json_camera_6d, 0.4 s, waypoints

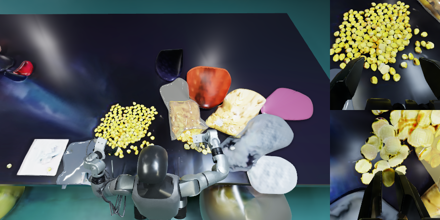R 248 207 1120, -7 42 91, -2 -91 41, 16. L -311 199 1004, 32 -32 89, 92 32 -22, 82. Camera 1127, -1 -53 -85
{"right": {"position": [0.248, 0.207, 1.120], "rotation": [-0.997, -0.011, -0.077, -0.022, -0.910, 0.415], "gripper": 0.016}, "left": {"position": [-0.311, 0.199, 1.004], "rotation": [0.209, -0.893, -0.399, 0.923, 0.315, -0.222], "gripper": 0.082}}

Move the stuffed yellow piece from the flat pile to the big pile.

{"right": {"position": [0.246, 0.205, 1.118], "rotation": [-0.996, -0.019, -0.085, -0.018, -0.909, 0.417], "gripper": 0.006}, "left": {"position": [-0.311, 0.199, 1.004], "rotation": [0.210, -0.893, -0.398, 0.923, 0.315, -0.221], "gripper": 0.082}}
